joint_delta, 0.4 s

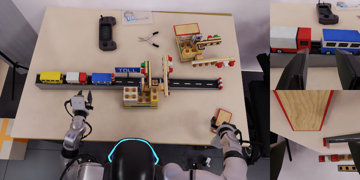R joints -86 -111 117 1 -63 -8 1, 250 -403 69, 61 -23 -76, 36 93 1, 81. L joints -11 38 20 -36 -52 51 20, 332 234 144, 97 2 -26, 2 -100 0, 35. Camera 49 -6 985, 34 2 -94, 6 -100 0

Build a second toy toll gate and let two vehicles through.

R522520524544511517466501 L500500500500500500500501
